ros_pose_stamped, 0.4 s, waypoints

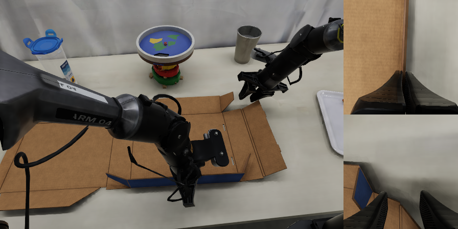R 398 -233 55, 14 38 -92, -3 -92 -38, 35. L 153 -22 58, 3 -26 -97, -100 3 -3, 2. Camera -49 37 548, 63 -4 -78, -9 -100 -2
right_pose: {position: {x: 0.3976, y: -0.2330, z: 0.0552}, orientation: {x: -0.978, y: 0.028, z: -0.065, w: 0.195}}
right_gripper: {position: 0.0351}
left_pose: {position: {x: 0.1528, y: -0.0216, z: 0.0581}, orientation: {x: 0.688, y: -0.714, z: 0.102, w: 0.081}}
left_gripper: {position: 0.0024}

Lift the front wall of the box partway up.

right_pose: {position: {x: 0.3981, y: -0.2486, z: 0.0534}, orientation: {x: -0.985, y: 0.030, z: -0.067, w: 0.155}}
right_gripper: {position: 0.0363}
left_pose: {position: {x: 0.1498, y: -0.0159, z: 0.0522}, orientation: {x: 0.690, y: -0.714, z: 0.087, w: 0.078}}
left_gripper: {position: 0.0000}
